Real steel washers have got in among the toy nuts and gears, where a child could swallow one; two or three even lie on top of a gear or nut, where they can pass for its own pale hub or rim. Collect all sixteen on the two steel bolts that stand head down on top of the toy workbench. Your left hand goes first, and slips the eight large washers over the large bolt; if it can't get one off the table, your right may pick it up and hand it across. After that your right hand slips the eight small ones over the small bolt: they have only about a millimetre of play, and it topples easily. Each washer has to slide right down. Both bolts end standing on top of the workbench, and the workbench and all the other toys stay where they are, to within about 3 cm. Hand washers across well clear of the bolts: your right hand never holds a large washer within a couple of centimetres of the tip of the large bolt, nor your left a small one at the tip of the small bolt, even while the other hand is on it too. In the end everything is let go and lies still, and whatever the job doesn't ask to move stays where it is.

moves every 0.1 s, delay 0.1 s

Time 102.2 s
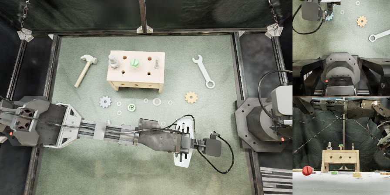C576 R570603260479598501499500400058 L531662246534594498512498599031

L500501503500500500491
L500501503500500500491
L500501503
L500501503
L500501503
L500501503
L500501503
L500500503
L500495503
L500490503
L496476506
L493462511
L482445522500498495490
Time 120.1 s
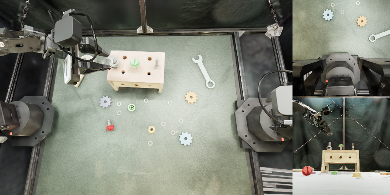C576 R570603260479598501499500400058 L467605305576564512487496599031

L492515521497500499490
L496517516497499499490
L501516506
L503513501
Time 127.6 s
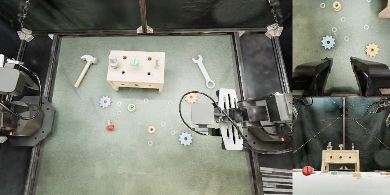C576 R537630257473596499498498400033 L413607274524597499500501600049

R446544493499500505500 L477491479501501505500
R450538494499500505500 L487494488
R453531494499499505500 L491496492
R463520495499499505500 L497498496
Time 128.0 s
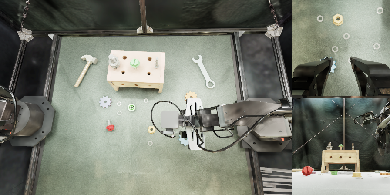C576 R518648255471596498498497400033 L404603265520598498502502600049

R471513496500500504500 L500500500501499503500
R479506497500500504500 L502501501501499503500
R484502497500499503500 L502502502502499503500
R489497498500499503500 L502502502501499503500
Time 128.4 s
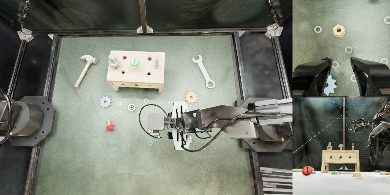C576 R511654255469595497498497400033 L403602265520598498503501600049

R492494498 L503502502
R495493498 L503501501
R495493498
R496492499
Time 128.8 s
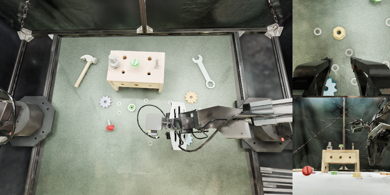C576 R511655255469595497498497400033 L404603265518598499502501600049

R496492499
R496492499
R497493499
R498495499
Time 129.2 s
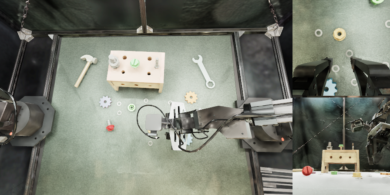C576 R510653254468595497499497400033 L404603265518598499502501600049

R499497500
hold
hold
hold
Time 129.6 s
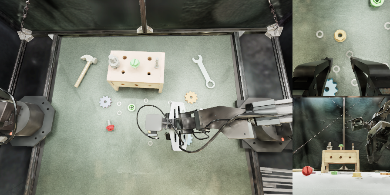C576 R509653254467594497499497400033 L404603265518598499502501600049

hold
R495501495
R490501490
R479502480
R472503471
R469509468
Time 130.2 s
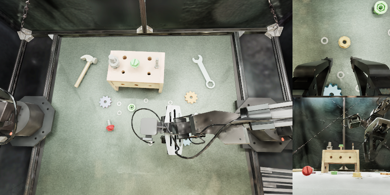C576 R504652250466594497499497400033 L404603265518598499502501600049

R469515468
R479521479
R490524489
R497521498
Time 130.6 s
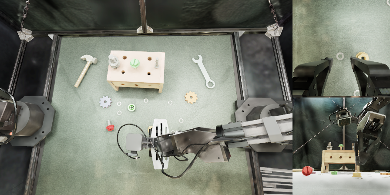C576 R495656241467594497500497400033 L404603265517598499502501600049

R498517500
R500514501
R502514501
R503513501
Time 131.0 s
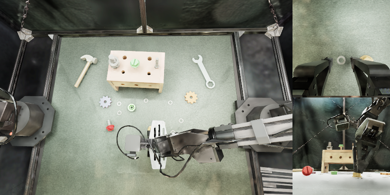C576 R493661240466594497500497400033 L404603265517598499502501600049

R504513502
R505511502
R505509502
R506508502
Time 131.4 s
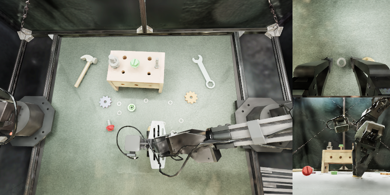C576 R493663240465594497500497400033 L404603265517598499502501600049

R505507502
R506507502
R506507501
R504505502
R502503501
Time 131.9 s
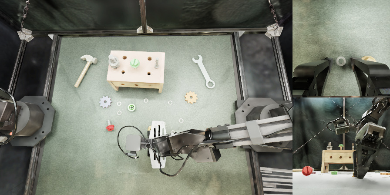C576 R494664240466594497499497400033 L404603265517598499502501600049

R502503501
R502503501
R502503501500501499479
R502502500500501499479
R503503502500500499487
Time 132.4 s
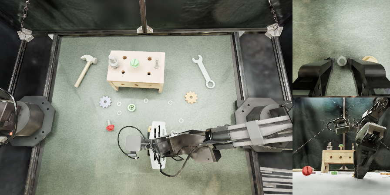C576 R493664240466594497499496400021 L404603265517598499502501600049

R502503503500500499493
R502503503500500499493
R502503503500500499493
R502503503
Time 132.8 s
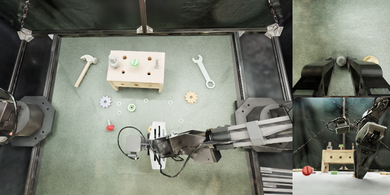C576 R493664239466594497499496400018 L404603265517598499502501600049

R502503503
R501502503
R501502503
R502503503
R502503504
R502503503
R501502503
R501502503
R502503503
R502497503
R502492503
R503480507500501499490
R501466510500502500490
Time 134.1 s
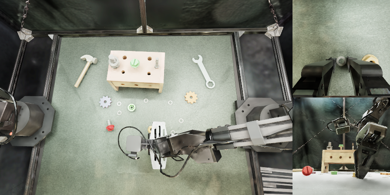C576 R495663240468595497499497400018 L404603265517598499502501600049

R499450525496515500504
R498439537493526499500
R498437547490537498500
R500440550488543497490
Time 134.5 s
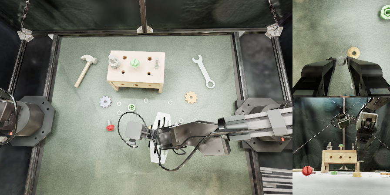C576 R496647250472596499472491404018 L404603265517598499502501600049

R501444548487545497490
R501447546488545497504
R501448544488544497500
R501449543488543498490
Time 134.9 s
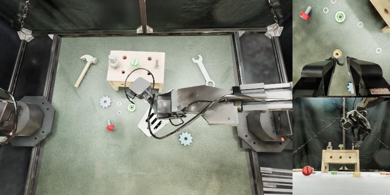C576 R497634264478597500429483431018 L404603265517598499502501600049

R502449544488544498490
R502447545488544497504
R504446551488543497500
R505450557488542497500
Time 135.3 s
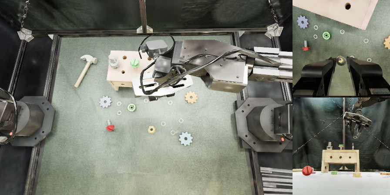C576 R498616282482598496402482489018 L404603265517598499502501600049

R507464565491533497490
R509477570494523498490
R509493562497512499504
R508503553499506501500
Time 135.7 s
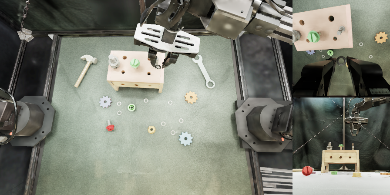C576 R501608302485599493403486521018 L404603265517598499502501600049

R504509533
R500510519500500502490
R498509508
R499509503500499500504
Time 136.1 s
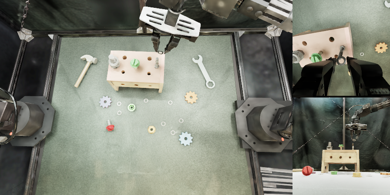C576 R502612313484598493404486525018 L404603265517598499502501600049

R500504502
R501501502
R501499502500499500490
R501498502
